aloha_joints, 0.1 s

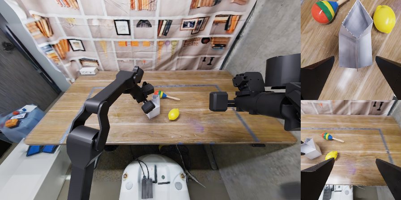R joints 0 70 73 -44 1 1, 352 -250 266, 75 -1 -66, -1 -100 0, 86. L joints -17 134 124 -63 18 42, 487 51 92, 18 -38 -91, -88 -48 3, 85. Camera 84 35 549, 69 0 -72, -1 -100 -1
[-0.290, 2.338, 2.173, -1.101, 0.322, 0.726, 0.99, 0.009, 1.225, 1.270, -0.768, 0.019, 0.014, 1.00]

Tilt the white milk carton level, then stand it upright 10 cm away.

[-0.295, 2.346, 2.167, -1.086, 0.320, 0.721, 1.00, 0.009, 1.225, 1.270, -0.768, 0.019, 0.014, 1.00]
